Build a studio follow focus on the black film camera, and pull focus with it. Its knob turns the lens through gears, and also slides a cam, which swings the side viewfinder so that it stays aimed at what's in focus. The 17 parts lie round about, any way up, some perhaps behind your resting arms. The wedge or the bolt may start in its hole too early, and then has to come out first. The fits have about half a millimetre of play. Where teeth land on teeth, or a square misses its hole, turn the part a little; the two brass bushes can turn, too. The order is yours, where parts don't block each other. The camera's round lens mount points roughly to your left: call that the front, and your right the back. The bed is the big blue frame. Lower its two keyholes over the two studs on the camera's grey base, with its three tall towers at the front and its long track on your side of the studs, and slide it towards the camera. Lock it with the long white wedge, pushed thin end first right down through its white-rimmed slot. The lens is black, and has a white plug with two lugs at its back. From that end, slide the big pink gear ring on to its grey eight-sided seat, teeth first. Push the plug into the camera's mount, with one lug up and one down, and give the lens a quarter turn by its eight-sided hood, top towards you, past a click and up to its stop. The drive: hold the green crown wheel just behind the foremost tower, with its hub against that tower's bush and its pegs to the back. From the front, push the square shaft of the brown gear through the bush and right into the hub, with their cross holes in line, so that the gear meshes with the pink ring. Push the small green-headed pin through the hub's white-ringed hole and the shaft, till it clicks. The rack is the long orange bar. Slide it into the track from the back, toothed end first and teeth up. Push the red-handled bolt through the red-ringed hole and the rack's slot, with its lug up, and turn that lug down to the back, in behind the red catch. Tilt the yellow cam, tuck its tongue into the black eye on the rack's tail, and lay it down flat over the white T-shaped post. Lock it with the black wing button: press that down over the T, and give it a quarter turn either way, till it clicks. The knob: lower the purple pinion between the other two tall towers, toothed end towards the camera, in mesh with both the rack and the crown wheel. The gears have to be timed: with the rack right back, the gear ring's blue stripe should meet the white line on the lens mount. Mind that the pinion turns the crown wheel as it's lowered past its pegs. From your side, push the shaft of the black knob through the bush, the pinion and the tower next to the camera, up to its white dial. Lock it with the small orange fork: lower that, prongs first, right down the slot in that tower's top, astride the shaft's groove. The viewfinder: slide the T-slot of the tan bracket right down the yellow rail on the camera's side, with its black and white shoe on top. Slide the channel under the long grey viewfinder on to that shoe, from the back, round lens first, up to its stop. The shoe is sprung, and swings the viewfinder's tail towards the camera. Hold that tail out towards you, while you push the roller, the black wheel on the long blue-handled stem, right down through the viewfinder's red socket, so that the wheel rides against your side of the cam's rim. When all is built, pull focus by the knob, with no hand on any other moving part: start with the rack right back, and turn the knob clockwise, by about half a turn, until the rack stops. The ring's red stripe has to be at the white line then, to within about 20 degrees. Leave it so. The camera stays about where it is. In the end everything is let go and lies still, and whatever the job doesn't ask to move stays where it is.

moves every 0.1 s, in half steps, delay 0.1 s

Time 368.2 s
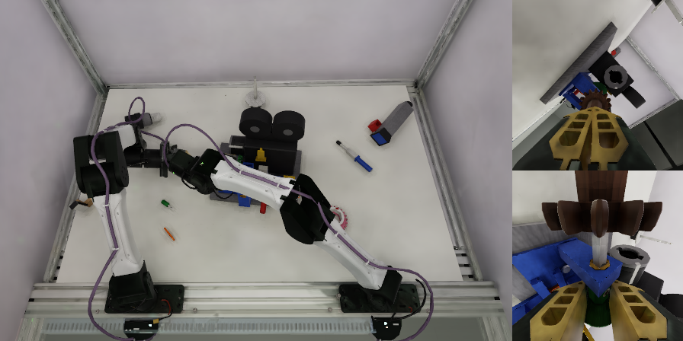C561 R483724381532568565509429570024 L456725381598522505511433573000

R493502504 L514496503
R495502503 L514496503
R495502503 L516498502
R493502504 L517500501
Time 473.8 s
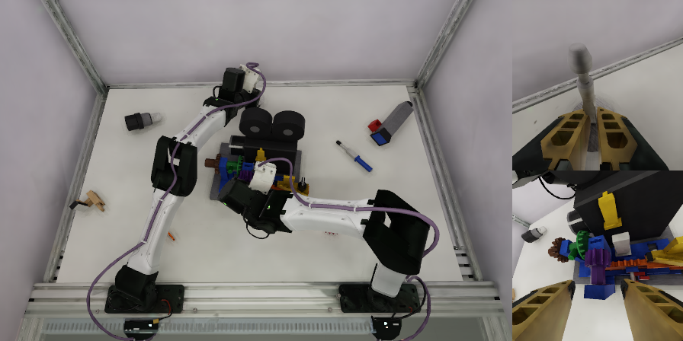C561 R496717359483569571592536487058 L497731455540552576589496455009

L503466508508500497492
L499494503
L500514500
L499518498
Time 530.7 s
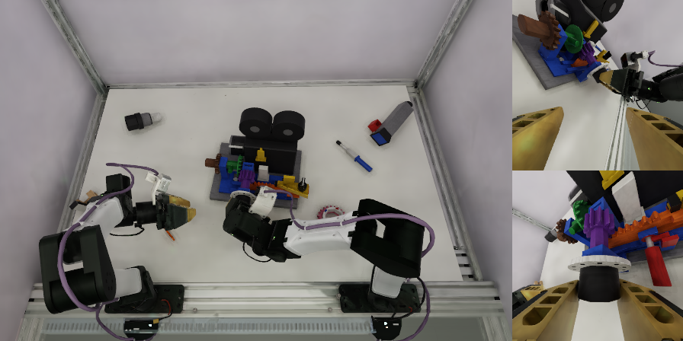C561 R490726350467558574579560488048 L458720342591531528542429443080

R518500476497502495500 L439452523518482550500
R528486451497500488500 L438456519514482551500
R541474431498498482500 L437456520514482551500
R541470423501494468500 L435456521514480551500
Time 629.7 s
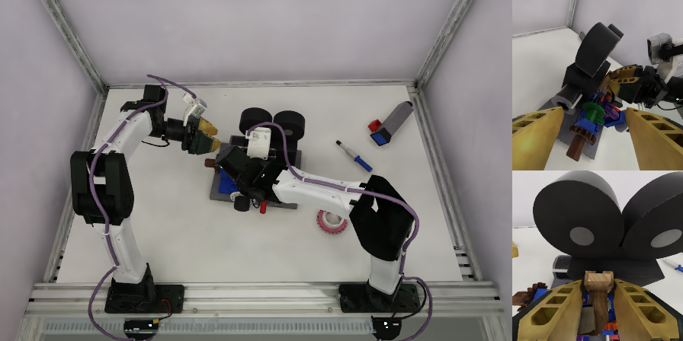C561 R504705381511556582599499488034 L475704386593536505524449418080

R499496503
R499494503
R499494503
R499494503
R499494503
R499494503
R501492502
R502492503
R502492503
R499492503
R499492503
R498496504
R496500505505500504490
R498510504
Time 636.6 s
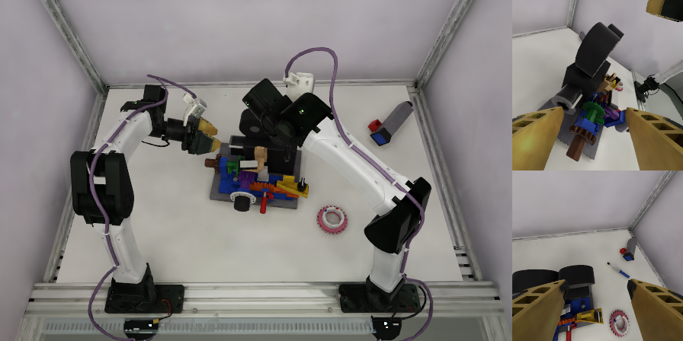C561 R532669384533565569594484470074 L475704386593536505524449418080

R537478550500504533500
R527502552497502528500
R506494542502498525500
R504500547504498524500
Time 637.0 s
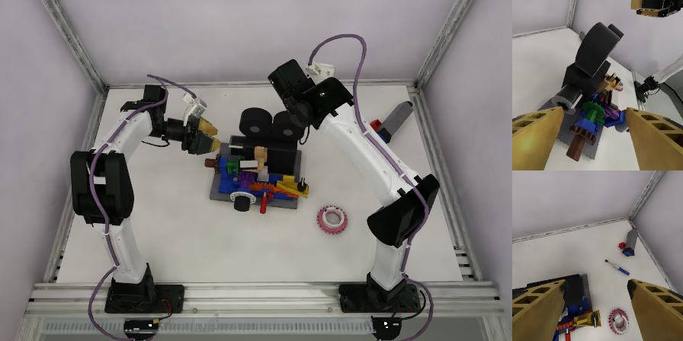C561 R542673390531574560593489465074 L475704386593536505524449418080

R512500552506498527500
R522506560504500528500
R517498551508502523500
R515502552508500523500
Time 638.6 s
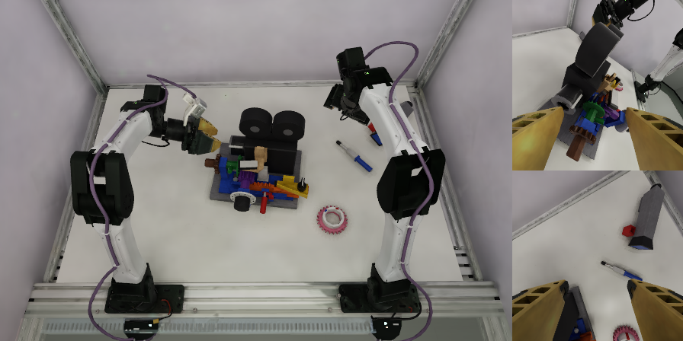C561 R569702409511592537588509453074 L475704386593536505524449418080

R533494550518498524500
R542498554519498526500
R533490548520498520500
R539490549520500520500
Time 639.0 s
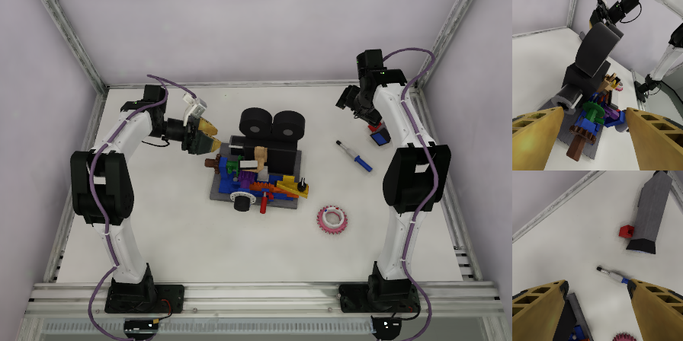C561 R577709412503594535585516449074 L475704386593536505524449418080

R540488548521498522500
R549494549524498525500
R538488544523498521500
R544488543525498520500
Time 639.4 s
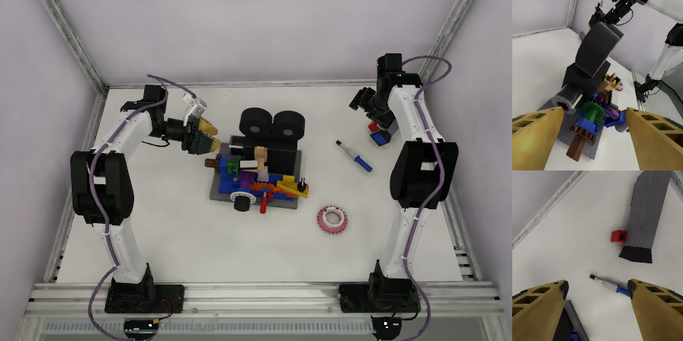C561 R587715414496594533581523445074 L475704386593536505524449418080

R544486543527498520500
R554490543527498523500
R543484541525498517500
R546482537526498514500
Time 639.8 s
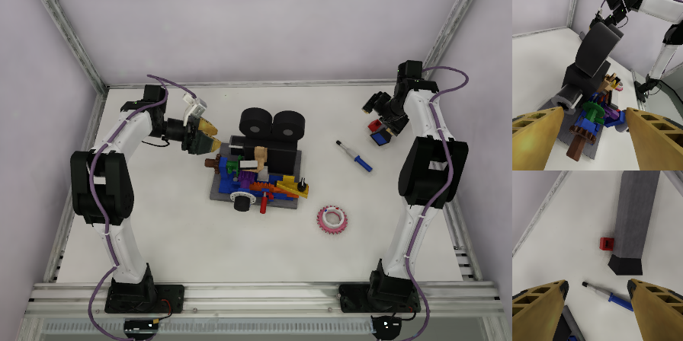C561 R596721414488593534575531442074 L475704386593536505524449418080

R542478535528498513500
R525470534527496509500
R529474534525498510500
R533474533524498508500
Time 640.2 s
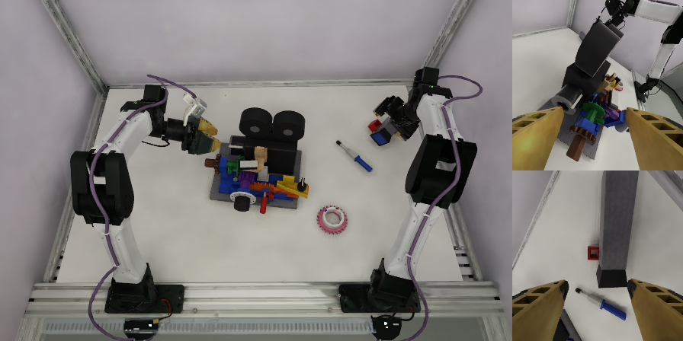C561 R603724414483592536571536440074 L475704386593536505524449418080

R535476532524498508500
R528470532524498504500
R520468530523498502500
R515466531522496500500
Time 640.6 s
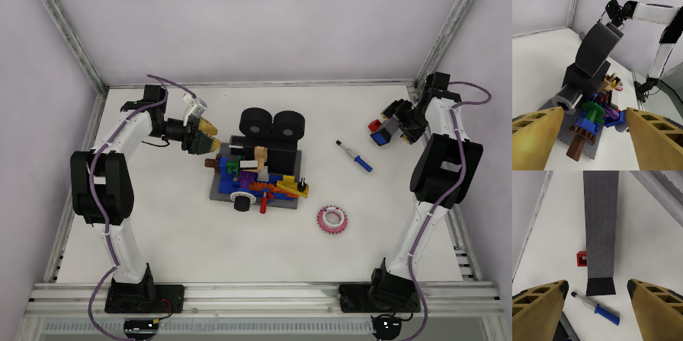C561 R609727413480591537568540438074 L475704386593536505524449418080

R514466529522498500500
R519468529522498500500
R520468527522500500500
R520468530521498499500
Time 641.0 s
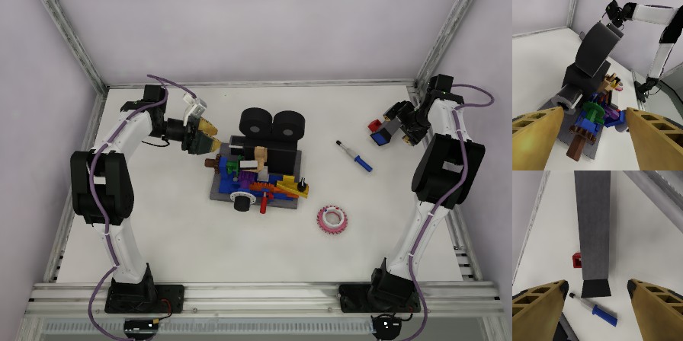C561 R611728412480591537567540437074 L475704386593536505524449418080

R519468529521498499500
R515466531521498499500
R509462532521496499500
R507460533521496499500
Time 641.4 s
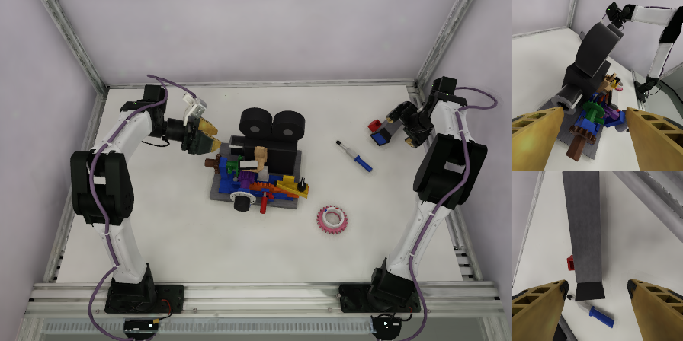C561 R613729411480591537566540436074 L475704386593536505524449418080

R503460534521496499500
R504458536522496497500
R504454536522496497500
R506456532519496497500
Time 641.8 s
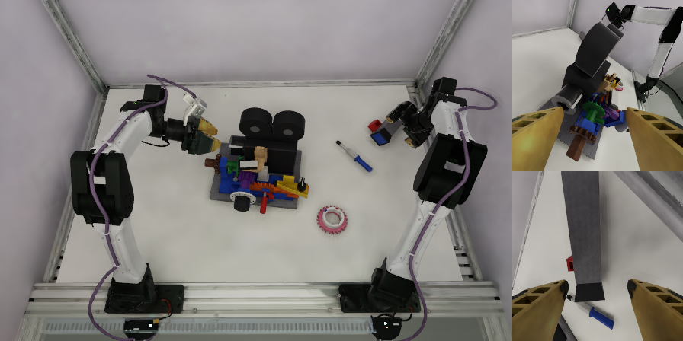C561 R613730412479590537566541437074 L475704386593536505524449418080

R505460526517498496500
R506464520514498496500
R504470514511500498500
R503474508508500497500
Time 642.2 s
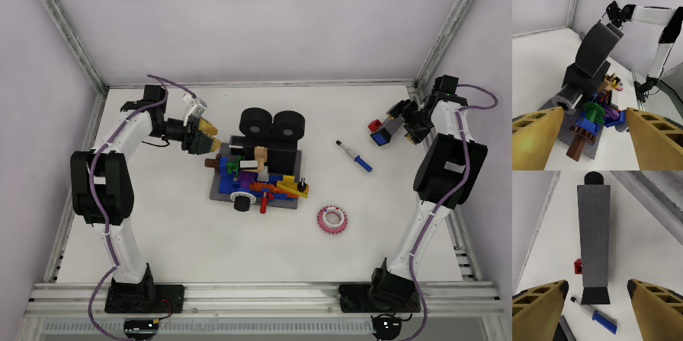C561 R613728415479588542567544440074 L475704386593536505524449418080

R503478505
R503482501
R502482499
R502484499
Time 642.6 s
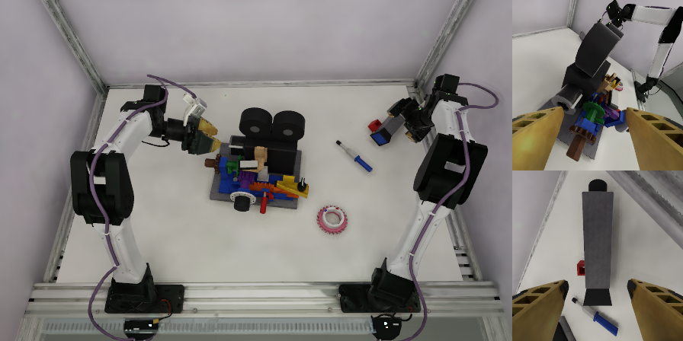C561 R613727416479588543567545441074 L475704386593536505524449418080

R500486500
R499492498
hold
R501504497
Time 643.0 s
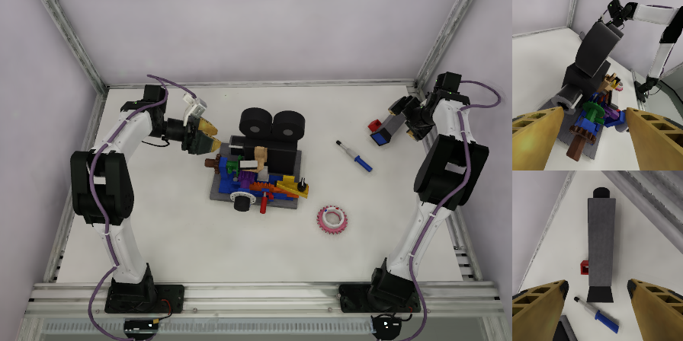C561 R613724416480587545567546442074 L475704386593536505524449418080

R499504498
R499504498
R499504498
R499504498
R501504497
R499504498
R499504498
R501504497
R504510509501502497500
R507516522504504495500
R504532528504504495495
R502546532501504494495
R500560529
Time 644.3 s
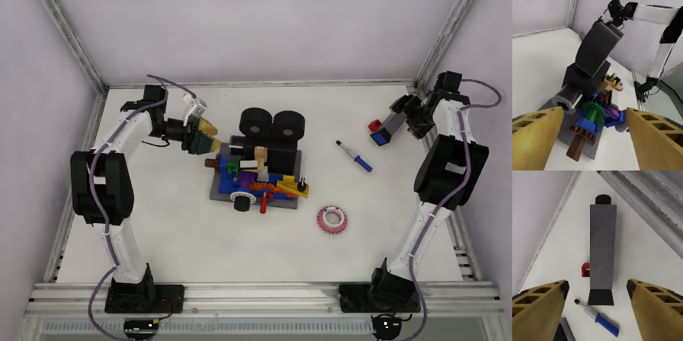C561 R614724418481586548568546443072 L475704386593536505524449418080

R493572526494502499500
R489578524492502503500
R488576522492502503500
R490566518492502503500
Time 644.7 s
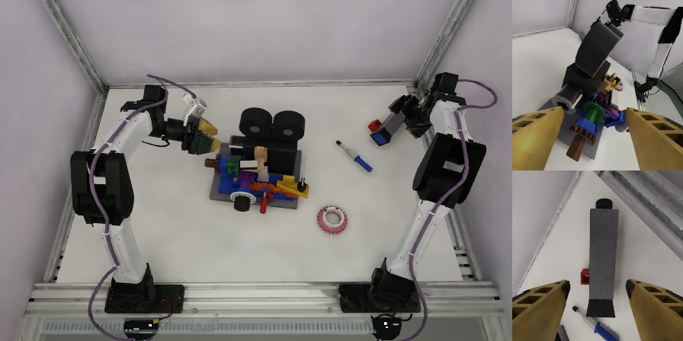C561 R615727420483586548568546443070 L475704386593536505524449418080

R492558517494502502500
R491552515494502502500
R492548513494502502500
R490548511494502502500
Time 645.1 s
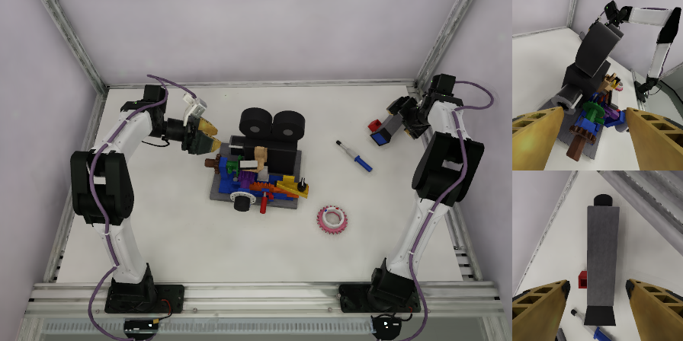C561 R614729421482586548568546443070 L475704386593536505524449418080

R492548510494502502500
R492548510493502500500
R491550508491502501500
R492544505492500503460
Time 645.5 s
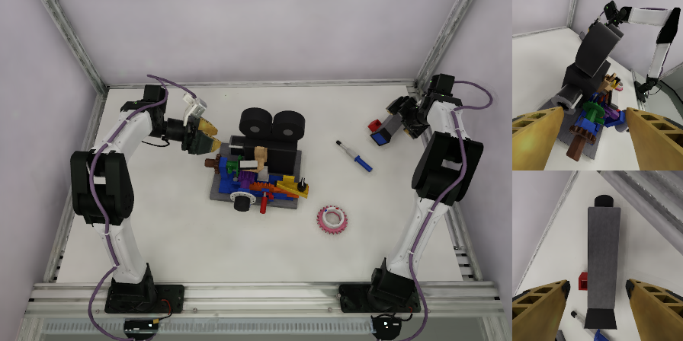C561 R614731422483586548568546442070 L475704386593536505524449418080

R496528501494500502460
R503508501500502500460
R504502499500502500460
R502502499500500500460
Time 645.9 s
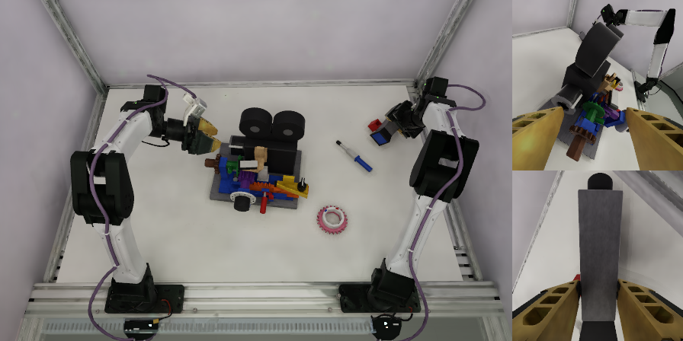C561 R613735422482587546567545441042 L475704386593536505524449418080

R502502499500500500460
R499496491496500501490
R495488482491500504490
R496464483492500503490
R497442488494500502490
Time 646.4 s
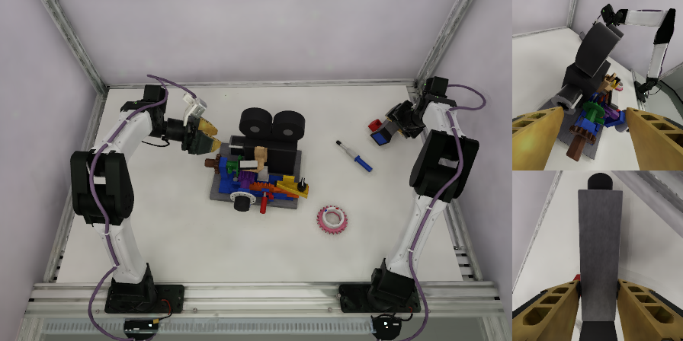C561 R613734422482588545567544440042 L475704386593536505524449418080

R499434496500500500490
R500436500503498501490
R497454495
R496466491
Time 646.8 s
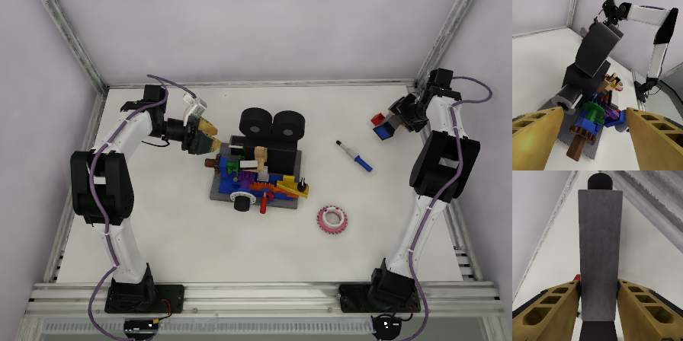C561 R614728424483587546567544441042 L475704386593536505524449418080

R495476489
R494480487
R495480489
R496478491
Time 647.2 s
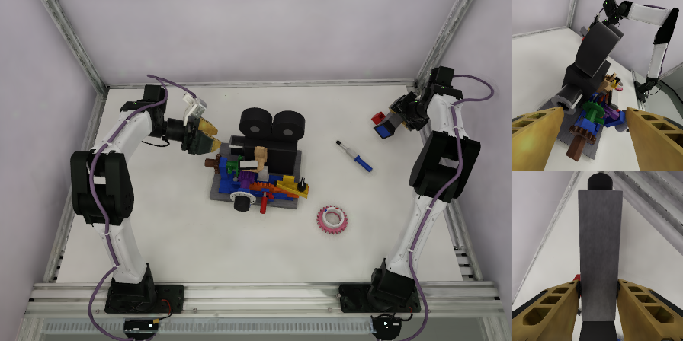C561 R614727423483587545567544440042 L475704386593536505524449418080

R496478493
R498478497
R499478498
R500478500
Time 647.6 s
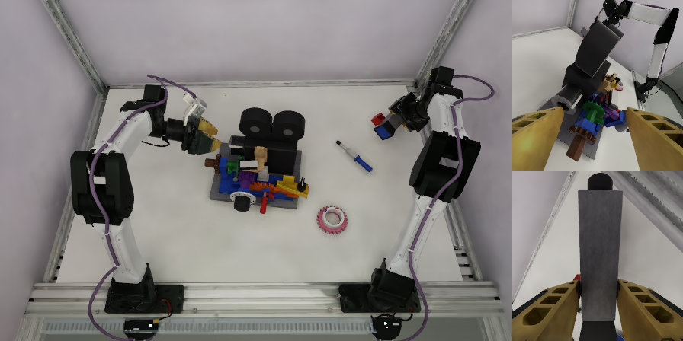C561 R613727422482588543567543440042 L475704386593536505524449418080

R498480501
R497480502
R497482502
R499484503
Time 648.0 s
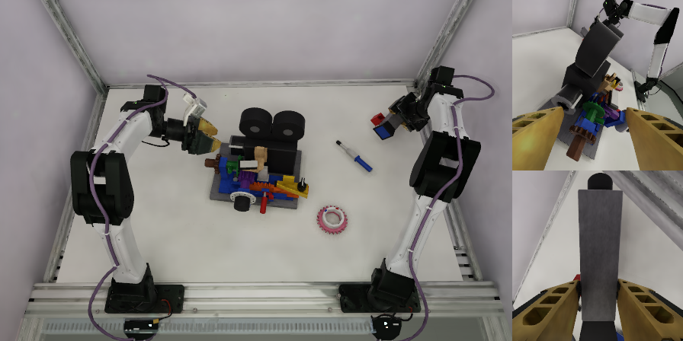C561 R613726422481588544567544440042 L475704386593536505524449418080

R501490502
hold
hold
hold
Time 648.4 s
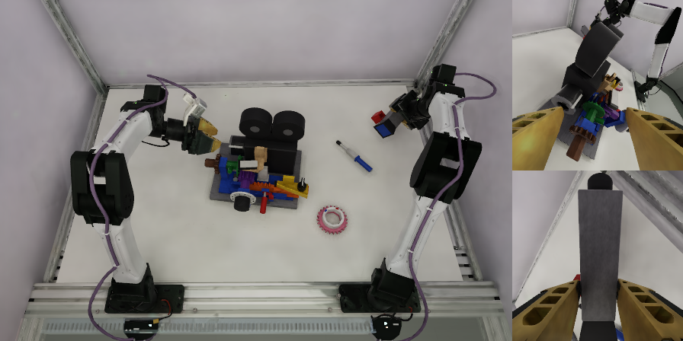C561 R613724422481587545567545441042 L475704386593536505524449418080

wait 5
R502500477493496490490 L499502503516500506500
R503496453485490481490 L499506506530500514500
R501484428480486473490 L501504497539502520500
R499474407476484470490 L504494488545504521500
R496474402473484470490 L505478485549504521500
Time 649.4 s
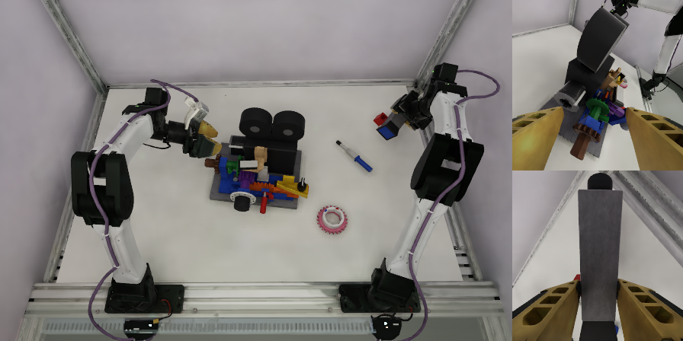C561 R613720418485589542573539444042 L475708386591540507527455415080

R492480400473482470490 L504478483550504518500
R487488396470482472490 L501482487548502519500
R487492392467480471490 L501486487546502520500
R490502416471486478490 L499486496539502515500
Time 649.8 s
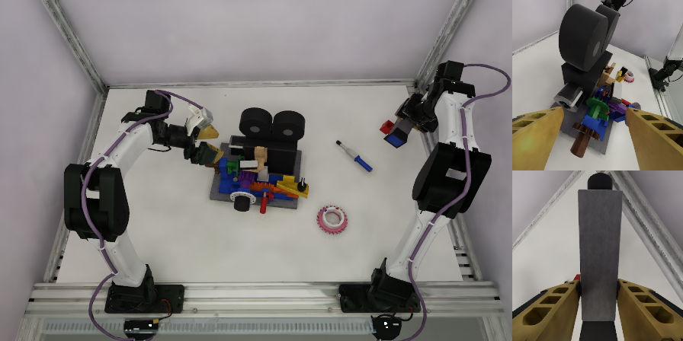C561 R612712406494593536582525449042 L476706383588546512527472408080

R492502414473486477490 L499484496539502515500
R492504407470484476490 L500486493541502516500
R491500394468482476490 L500488486543502518500
R493500416473486480490 L502484492538502514500
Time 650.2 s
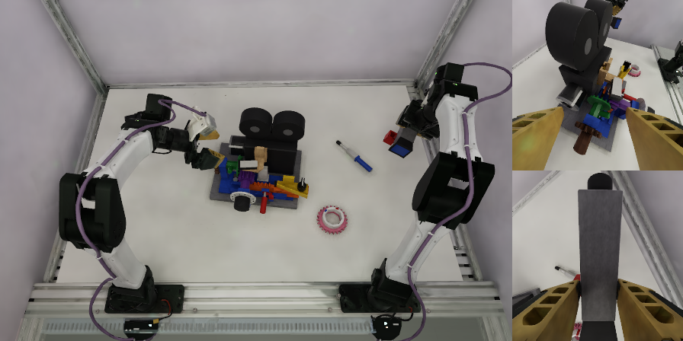C561 R611707395500596529588514454042 L476706381585550517527486405080

R495498412473484480490 L501480497540502514500
R496502405470484476490 L498482497541502516500
R492504388465480475490 L500484488544502519500
R493506409470486479490 L498482494538500514500
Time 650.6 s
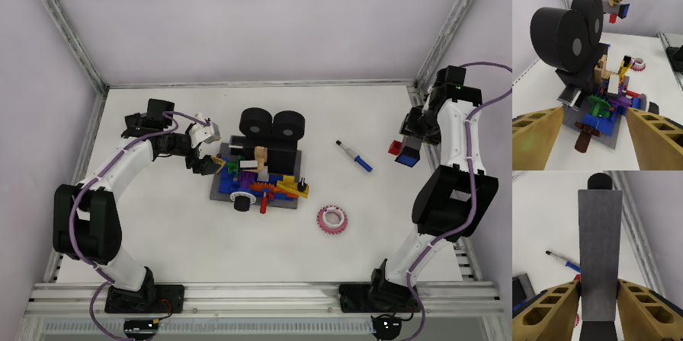C561 R610703385506597523592503461042 L477705379582553522525500403080

R498504408470484479490 L498482497540500514500
R499506403467484479490 L499484498541500516500
R498506387463480476490 L500484493545500518500
R499508410468486480490 L499480498538500514500
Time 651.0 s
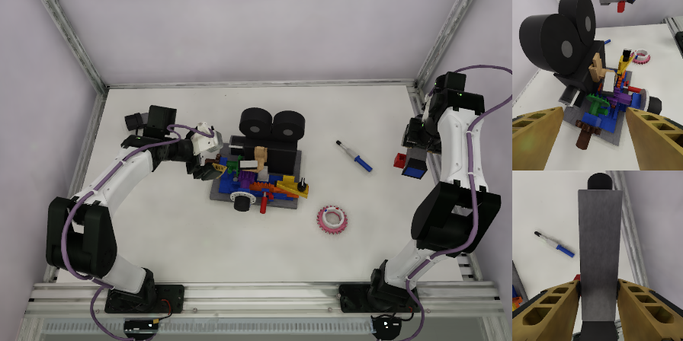C561 R609699374513598518595493469042 L477705376579555527523513404080

R499506407468484480490 L497478499540500514500
R502510403465482480490 L496480501541500516500
R501510387461480477490 L498482494545500518500
R502510408466486481490 L497480499539500513500
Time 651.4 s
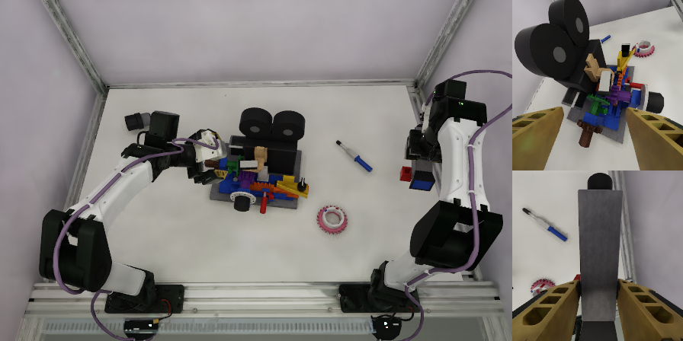C561 R608696363519597513596484478042 L478704374576556532520527406080

R499508407466484481490 L497476502542498513500
R499510403465482482490 L497478499546498516500
R496514398463482483490 L499478496546498516500
R470510417471478492490 L500472493552500518500
